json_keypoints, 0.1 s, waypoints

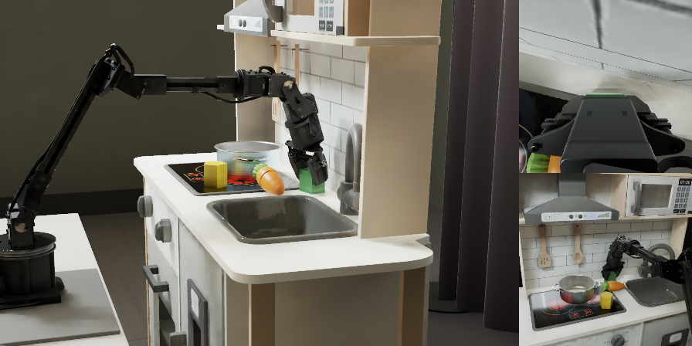R 468 -3 30, 33 6 -94, 19 -98 0, 37. Camera -89 -1240 305, 35 92 -20, 94 -35 0
{"arm": {"points": [429.0, -10.2, 143.4, 462.7, 25.0, 30.1, 473.4, -31.1, 30.3]}}

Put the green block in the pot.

{"arm": {"points": [427.4, -8.2, 156.2, 463.3, 8.7, 42.6, 467.0, -11.0, 42.5]}}
